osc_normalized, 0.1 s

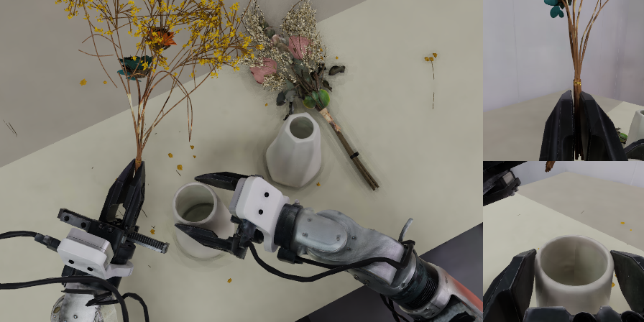R 328 11 134, 69 69 -22, 71 -71 -2, 58. L 369 55 218, 64 -71 31, -75 -67 1, 4. Camera 147 41 841, 27 -14 -95, -46 -89 0

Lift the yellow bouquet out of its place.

[0.001, -0.001, -0.023, 0.001, 0.001, 0.004, 0.56, 0.009, -0.024, 0.040, -0.034, -0.033, -0.011, 1.00]
